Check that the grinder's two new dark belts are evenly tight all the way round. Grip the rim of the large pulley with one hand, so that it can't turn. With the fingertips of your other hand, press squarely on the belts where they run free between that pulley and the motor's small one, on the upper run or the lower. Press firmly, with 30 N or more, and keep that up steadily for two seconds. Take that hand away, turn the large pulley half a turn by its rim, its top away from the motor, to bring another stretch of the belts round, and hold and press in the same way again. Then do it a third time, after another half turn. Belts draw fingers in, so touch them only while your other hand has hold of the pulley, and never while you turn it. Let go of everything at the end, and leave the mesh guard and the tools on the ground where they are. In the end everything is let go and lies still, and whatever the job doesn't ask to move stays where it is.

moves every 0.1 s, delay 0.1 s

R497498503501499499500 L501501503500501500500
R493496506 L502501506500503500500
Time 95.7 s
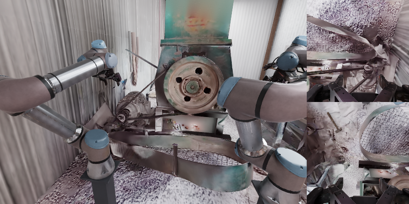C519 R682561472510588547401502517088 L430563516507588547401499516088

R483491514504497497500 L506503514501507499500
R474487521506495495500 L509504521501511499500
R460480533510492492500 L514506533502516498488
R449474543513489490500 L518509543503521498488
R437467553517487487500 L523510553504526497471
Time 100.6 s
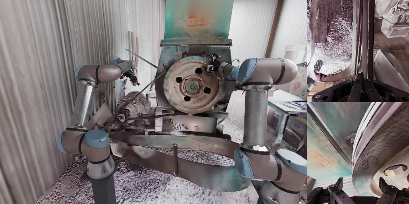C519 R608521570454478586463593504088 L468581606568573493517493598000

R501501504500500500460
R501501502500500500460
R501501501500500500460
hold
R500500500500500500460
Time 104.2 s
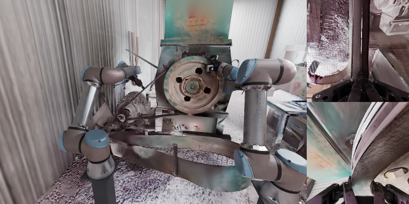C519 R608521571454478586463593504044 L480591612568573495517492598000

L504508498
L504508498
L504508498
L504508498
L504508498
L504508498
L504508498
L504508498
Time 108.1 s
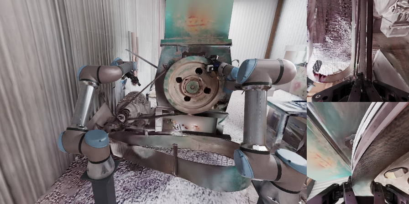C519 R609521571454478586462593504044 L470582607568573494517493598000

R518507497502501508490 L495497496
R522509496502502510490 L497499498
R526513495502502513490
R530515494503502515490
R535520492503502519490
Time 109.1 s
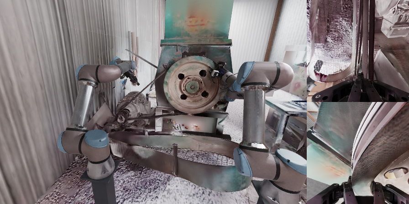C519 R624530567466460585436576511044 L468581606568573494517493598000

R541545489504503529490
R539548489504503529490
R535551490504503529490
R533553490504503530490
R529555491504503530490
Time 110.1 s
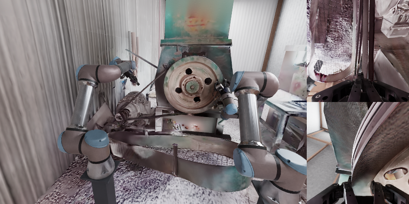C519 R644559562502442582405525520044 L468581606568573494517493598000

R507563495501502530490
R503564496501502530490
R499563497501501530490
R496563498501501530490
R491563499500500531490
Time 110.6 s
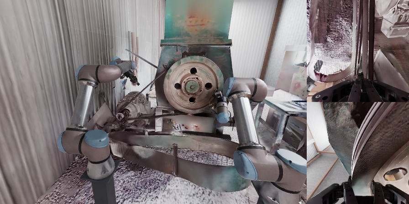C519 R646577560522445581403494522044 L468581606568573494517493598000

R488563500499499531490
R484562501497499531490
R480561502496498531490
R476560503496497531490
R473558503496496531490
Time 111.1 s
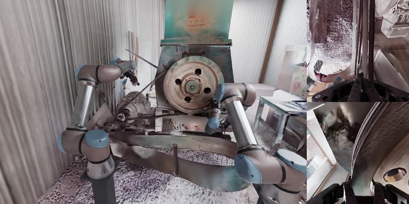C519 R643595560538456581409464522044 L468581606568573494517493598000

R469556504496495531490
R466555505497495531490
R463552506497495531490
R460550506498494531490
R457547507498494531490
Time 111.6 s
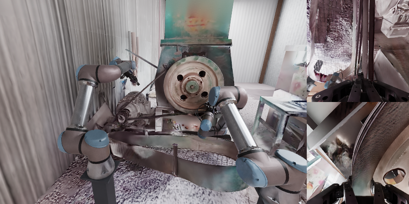C519 R634611562545472585425437520044 L468581606568573494517493598000

R454545508499493531490
R451541508500493531490
R449538509501493530490
R447534510501493530490
R445531510502493530490
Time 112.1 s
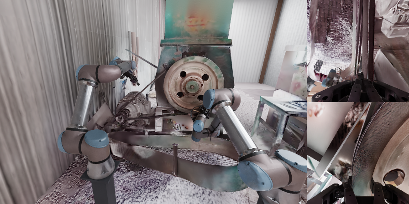C519 R621624564546487588448416516044 L468581606568573494517493598000

R443528511502493530490
R442524511503493530490
R440520511504494530490
R439517512504494530490
R438512512505494529490
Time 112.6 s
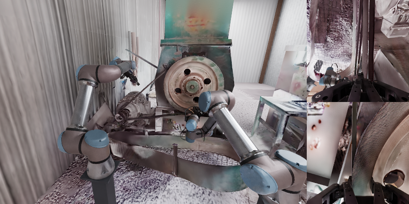C519 R605632568542499591475404510044 L468581606568573494517493598000

R438509512505494529490
R438505512506494529490
R439501513507495529490
R442498512507495528490
R444495512507496527490
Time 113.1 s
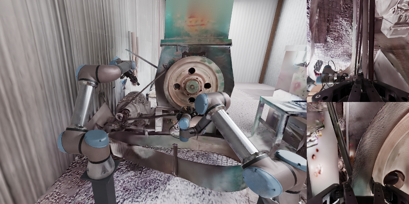C519 R587634572536505593505400504044 L468581606568573494517493598000

R450493511506496524490
R455491510505497522490
R463492508504498518490
R469492506503498515490
R476494505503499511490
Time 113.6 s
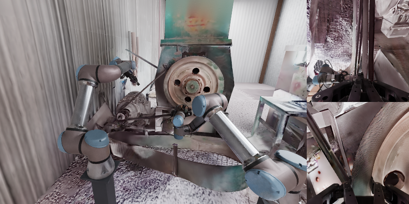C519 R573631575531508595530405498044 L468581606568573494517493598000

R482495503502499508490
R488497502501499505490
R492499501
R495500500
R497501500
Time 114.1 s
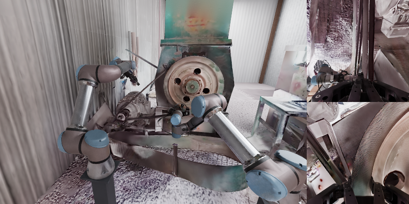C519 R569630576530508595538407496043 L468581606568573494517493598000

R497501500
R497501499
R497501499
R497501499
R497501499 L503501503
R497501500 L505503506
R497501500 L513510514
R497501500 L521516521
R497501499 L526522521
R497501499 L529525518
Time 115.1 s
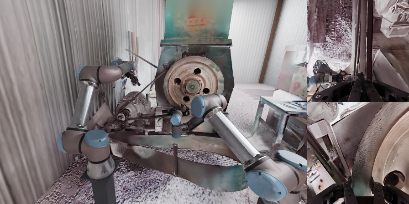C519 R569630576530508595538408496043 L471583608568573493517493598000

R497501499 L526524512
R497501499 L521521507
R497501500 L516517503
R497501500 L511514501
R497501500 L508510500
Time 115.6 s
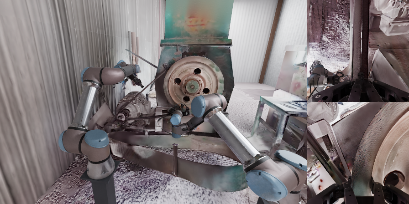C519 R569630576530508595538408496043 L478589612568573494517493598000

R497501499 L506509499
R497501499 L504507499
R497501499 L504506499
R497501499 L504506499
R497501500 L504507498
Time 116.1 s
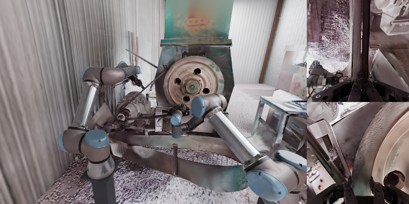C519 R569630576530508595538408496043 L479591612568573494517492598000

R497501500 L504507498
R497501499 L505508498
R497501499 L505507498
R497501499 L505507498
R497501499 L504507498
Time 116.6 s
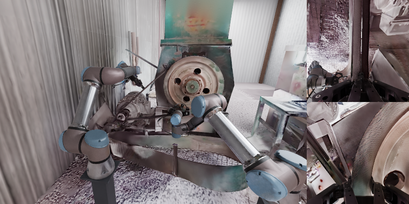C519 R569630576530508595538408496043 L479591612568573495517492598000

R497501499 L504507498
R497501500 L504507498
R497501500 L504507498
R497501500 L504507498
R497501499 L504507498
R497501499 L504507498
R497501499 L504507498
R497501499 L504507498
R497501499 L504507498
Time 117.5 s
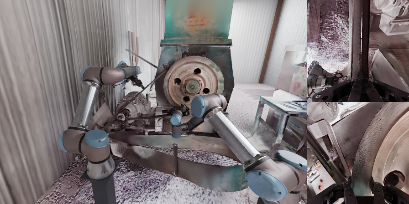C519 R569630576530508595538408496043 L479591612568573495516491598000

R497501499 L504507498
R497501500 L504507498
R497501500 L504507498
R497501499 L504507498
R497501499 L504507498
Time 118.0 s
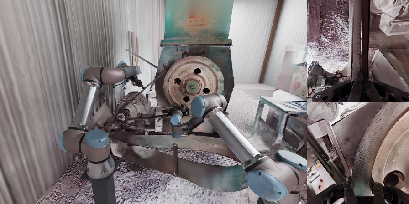C519 R569630576530508595538408496043 L479591612568573495516491598000

R497501499 L504507498
R497501499 L504507498
R497501499 L504507498
R497501500 L504507498
R497501500 L504507498
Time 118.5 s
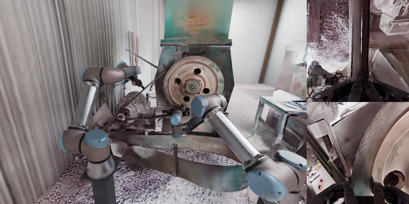C519 R569630576530508595538408496043 L479591612568573495516491598000

R497501500 L504507498
R497501499 L504507498
R497501499 L504507498
R497501499 L504507498
R497501499 L504507498
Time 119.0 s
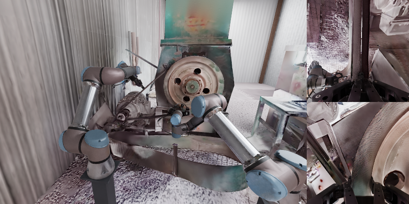C519 R569630576530508595538408496043 L479591612568573495516491598000

R497501499 L504507498
R497501499 L504507498
R497501500 L504507498
R497501499 L504507498
R497501500 L501503499
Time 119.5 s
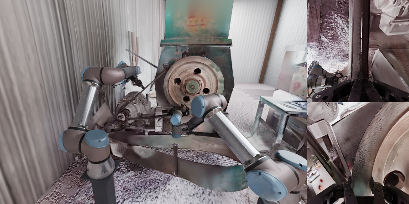C519 R569630576530508595538408496043 L479591612568573495516491598000

R497501500 L497499499
R497501500 L487489497
R497501500 L477479494
R497501500 L470472489
R497501500 L465467485
R498501500500499500540 L471470483
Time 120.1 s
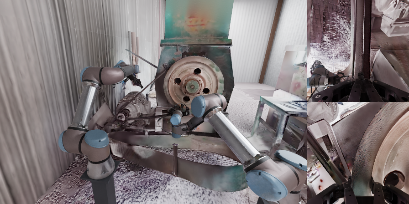C519 R569630576530508595538408496043 L475588610568573493517493598000

R498501500500499500540 L476476484
R496501494500499500540 L484484488
R495501489500500500540 L490491492
R498497473499501496539 L495494495
R500492459498501493524 L497496497
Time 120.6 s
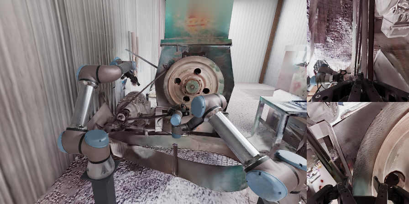C519 R568630575529508595538408496072 L469582606568573493517493598000

R514476447494503480508 L498497499
R527464439491504468500 L499498499
R541452442489507456500 L499498500
R551443447487509447500
R555439457488510443500
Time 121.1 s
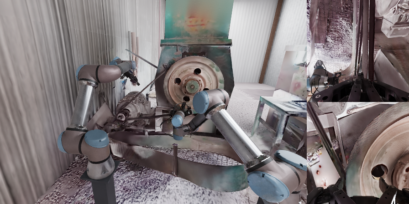C519 R573624561534507594515401502087 L469581606568573493517493598000

R556436466488512441500
R554436474491513441500
R551436480493513442500
R547435485496514442500
R544434488498513442500
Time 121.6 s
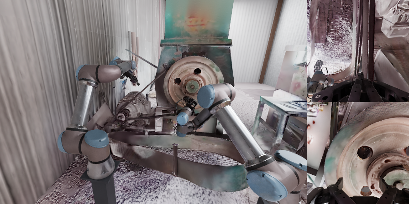C519 R589606551545492589457411514087 L469581606568573494517493598000

R540429490502513439500
R538425491504513436500
R535418492506510431500
R532412493507507428500
R526408493505503426500
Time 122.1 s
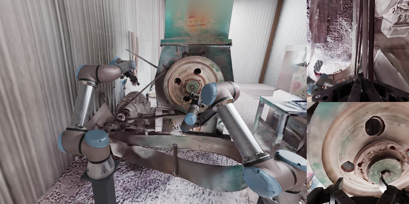C519 R601585549540462584413454520087 L469581606568573494517493598000

R521405494502500425500
R514403496499497425500
R509403498496495426500
R504403504494494427500
R500404509492493428500
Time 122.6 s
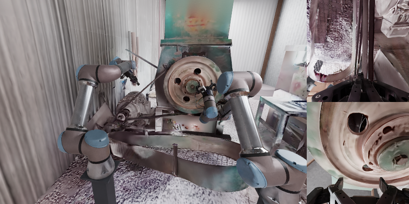C519 R607556549500444583406528519087 L469581606568573494517493598000

R498407519490493431500
R497410528489493434500
R499426540491494447500
R502439549493494458500
R505459547496496473500
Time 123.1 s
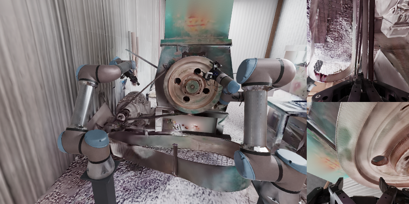C519 R607529558462467586446584508087 L469581606568573494517493598000

R506474543497497484500
R506486532499499491500
R505495524499499496500
R503498514
R502499508
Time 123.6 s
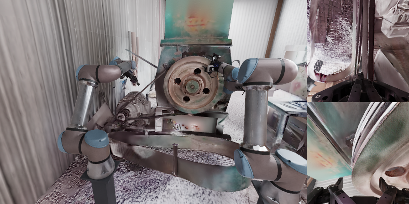C519 R608521569454477586462592504087 L469581606568573494517493598000

R501500504500500499460
R500500502500500500460
R500500501500500500460
hold
R500500500500500500460
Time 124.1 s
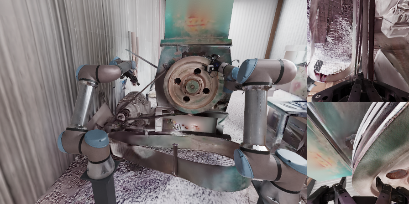C519 R609521571454478586462593504067 L469581606568573494517493598000

R500500500500500500460
R500500500500500500460
R500500500500500500460
R500499499500500500460
R500499499500500500460
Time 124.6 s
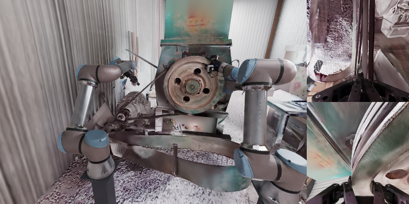C519 R609521571454478586462593503044 L469581606568573494517493598000

R503500500500501500460
R506501500500501501490
R509503499500502503490
R513504498501502505490
R518507497501502508490
R522509496502502510490
